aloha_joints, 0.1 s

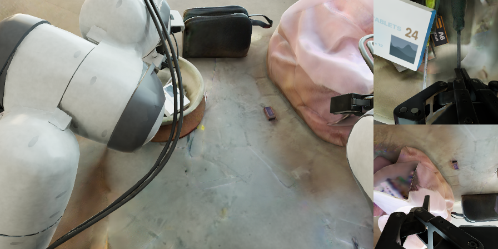R joints -4 -62 -6 -160 -4 127 -10, 352 -312 394, 49 -1 -87, -3 100 -3, 88. L joints -40 36 33 -102 -28 133 27, 654 130 89, 4 -3 -100, 38 93 -1, 5. Camera -14 -1 859, 53 1 -85, 11 -99 6
[-0.701, 0.633, 0.569, -1.774, -0.490, 2.316, 0.469, 0.05, -0.066, -1.090, -0.106, -2.790, -0.068, 2.213, -0.169, 1.00]

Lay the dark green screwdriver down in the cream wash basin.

[-0.700, 0.641, 0.568, -1.777, -0.491, 2.323, 0.470, 0.00, -0.066, -1.090, -0.106, -2.790, -0.068, 2.213, -0.169, 1.00]
